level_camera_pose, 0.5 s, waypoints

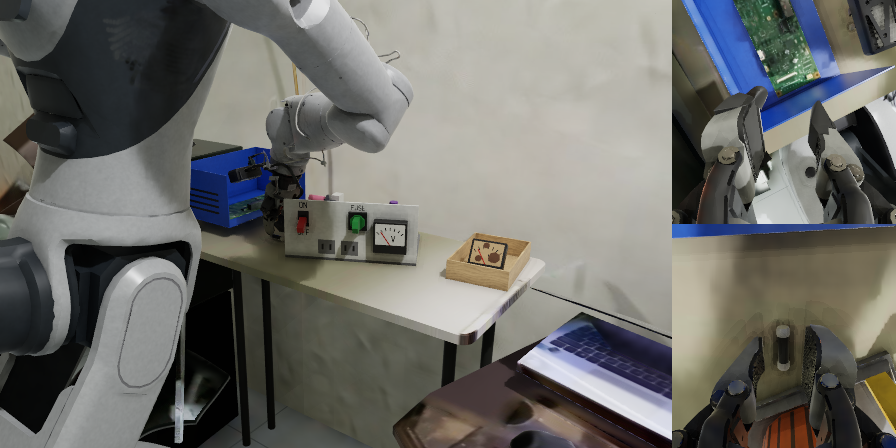R -133 424 1210, -23 96 18, 62 0 79, 28. L -330 250 1287, 59 79 15, 49 -20 -85, 28. Camera 445, 0 32 95, 100 0 0
R467606553477596518562500579028 L418562572559579515549480415028

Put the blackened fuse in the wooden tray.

R466608553477596518561500579024 L418562572559579515549479415028
